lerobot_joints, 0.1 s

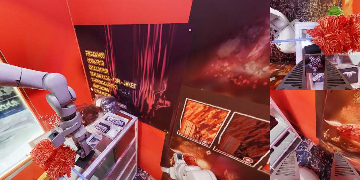R joints -67 0 1 -101 1 -55 0, 439 -226 -213, 48 1 -88, -1 -100 -2, 119. L joints -74 59 147 -111 66 -58 -14, 408 310 71, -1 -1 -100, 53 85 -1, 61. Base. Camera 58 25 644, 87 0 -50, 0 -100 0
{"right_j1.pos": -67.5, "right_j2.pos": 0.4, "right_j3.pos": 0.5, "right_j4.pos": -101.4, "right_j5.pos": 1.1, "right_j6.pos": -55.2, "right_j7.pos": -0.1, "right_grip.pos": 99, "left_j1.pos": -73.7, "left_j2.pos": 59.5, "left_j3.pos": 147.4, "left_j4.pos": -111.3, "left_j5.pos": 65.8, "left_j6.pos": -57.6, "left_j7.pos": -14.1, "left_grip.pos": 51, "forward.pos": 0.0, "left.pos": 0.0, "turn_left.pos": 0.0}

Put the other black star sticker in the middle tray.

{"right_j1.pos": -67.5, "right_j2.pos": 0.4, "right_j3.pos": 0.5, "right_j4.pos": -101.4, "right_j5.pos": 1.1, "right_j6.pos": -55.2, "right_j7.pos": -0.1, "right_grip.pos": 99, "left_j1.pos": -72.9, "left_j2.pos": 56.2, "left_j3.pos": 145.4, "left_j4.pos": -108.6, "left_j5.pos": 62.7, "left_j6.pos": -57.8, "left_j7.pos": -14.1, "left_grip.pos": 49, "forward.pos": 0.0, "left.pos": 0.0, "turn_left.pos": 0.1}
